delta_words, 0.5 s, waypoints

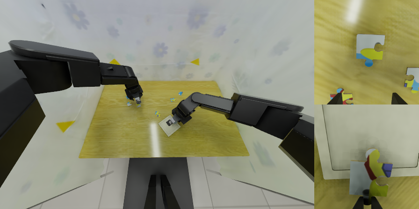R 142 545 199, -3 100 1, -58 -3 81, 6. L -143 532 351, -1 100 0, -90 -1 -43, 42. Base. Camera 596, 1 87 49, 100 -1 0

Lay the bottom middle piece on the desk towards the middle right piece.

R right 64 down 6 away 88 cw 20 tipright 1 close 4 L right 0 open 1
